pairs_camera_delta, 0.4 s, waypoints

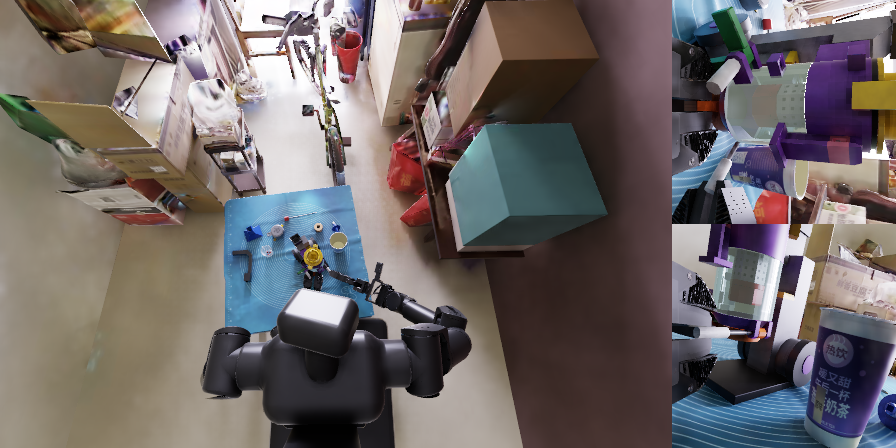R -14 221 1267, -90 -36 25, 20 18 96, 11. L -98 225 1272, 9 -82 57, 99 10 -2, 10. Camera 1341, -1 -35 -94

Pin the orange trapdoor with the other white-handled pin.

R: position x=-4 y=-8 z=+2 rotation rx=+0.0 ry=-0.1 rz=+0.3 grip=-11 | L: position x=+0 y=+0 z=+0 rotation rx=+0.0 ry=+0.1 rz=+0.0 grip=-10
